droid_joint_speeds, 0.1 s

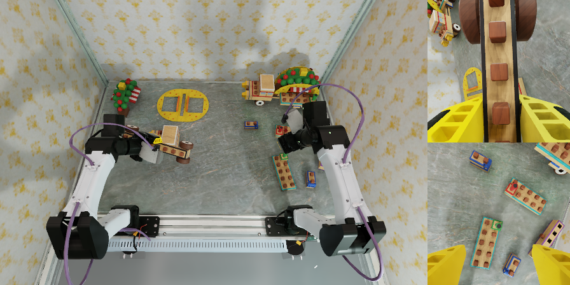R joints 3 64 69 -65 0 -23, 263 -288 229, 50 3 -87, 39 -90 20, 70. L joints 4 63 52 -50 39 108, 250 202 193, 38 -63 -68, -73 24 -64, 31. Camera -165 3 954, 49 -1 -87, 0 -100 1

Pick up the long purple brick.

[-0.38, 0.01, -0.03, 0.17, -0.12, 0.35, 0.25, 0.34, 0.29, 0.10, -0.48, -0.17, 0.16, 1.00]
